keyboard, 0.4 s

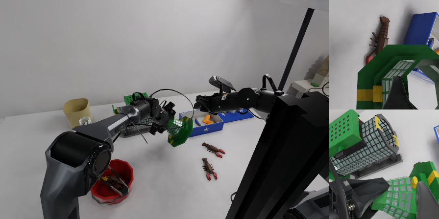R 135 416 567, -50 60 63, 84 52 17, 26. L 12 496 570, 31 77 56, 57 -62 55, 50. Camera 650, 0 60 80, 100 0 0

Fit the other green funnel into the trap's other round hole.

L> a3 r18 w15 i3 q3 l6 x7
